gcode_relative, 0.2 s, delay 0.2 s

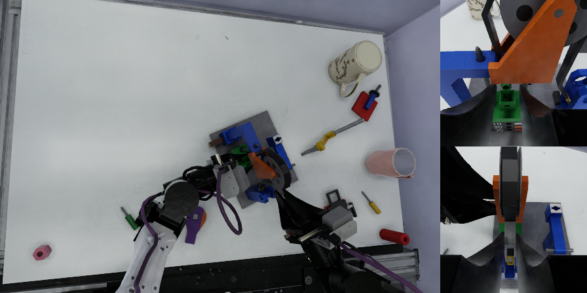R 257 -56 194, 90 39 -21, 40 -92 1, 12. L 333 0 144, 38 -92 4, -92 -38 -3, 26. Camera 297 199 700, 12 -23 -97, -2 -97 23

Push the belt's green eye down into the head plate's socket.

T1 G91 G1 X0.0 Y0.0 Z0.0 A0.0 B0.0 C0.0 S0.0
T2 G91 G1 X0.3 Y-1.0 Z0.0 A0.0 B0.0 C0.0 S26.5
